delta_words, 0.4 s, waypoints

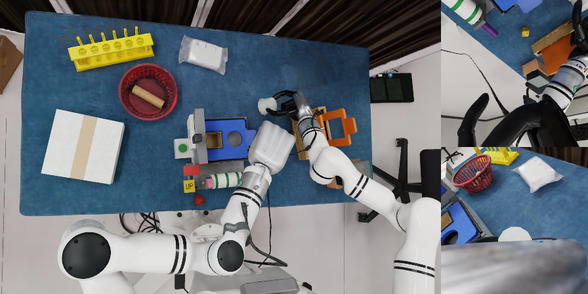R 388 851 192, -78 57 25, 51 35 79, 44, tips -12 93 124, -29 129 147, -26 72 85, -38 80 64, -56 81 57. L 309 658 30, 62 74 -25, 49 -12 86, 71, tips 29 84 125, 48 147 139, 41 79 83, 54 82 67, 68 86 54. Camera 949, 25 97 6, 97 -25 0

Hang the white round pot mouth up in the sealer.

R left 10 up 32 near 35 tipnear 7 cw 5 tipleft 26 close 21i500500500 L down 1 near 1 tipaway 0 open 6t500501500i500499500m500500500l500500500
